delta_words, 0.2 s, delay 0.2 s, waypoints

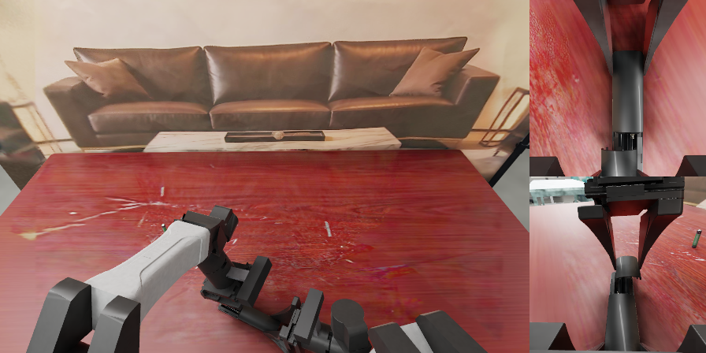R 17 695 240, -88 25 41, 43 0 90, 33. L -87 663 301, 35 93 -11, -41 5 -91, 33. Camera 703, 0 69 73, 100 0 0

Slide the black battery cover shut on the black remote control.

R right 3 down 13 near 8 tipnear 3 tipright 1 close 13 L left 3 down 15 near 7 tipnear 1 cw 1 tipleft 2 close 6
